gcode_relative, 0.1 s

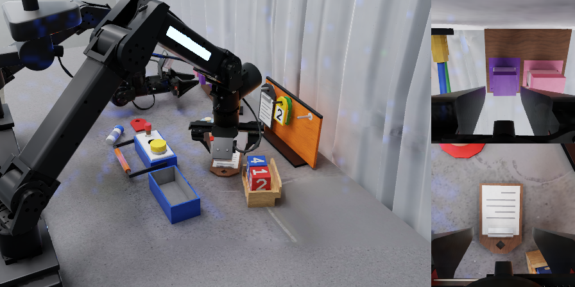R 476 -80 51, 17 21 -96, 81 -58 1, 82. L 569 289 72, 98 -18 1, 18 98 0, 43. Camera 23 -833 611, 41 74 -53, 87 -49 0

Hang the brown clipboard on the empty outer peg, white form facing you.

T1 G91 G1 X-0.2 Y0.0 Z-0.4 A0.0 B0.0 C0.0 S82.9
T2 G91 G1 X0.0 Y0.0 Z0.0 A0.0 B0.0 C0.0 S43.4
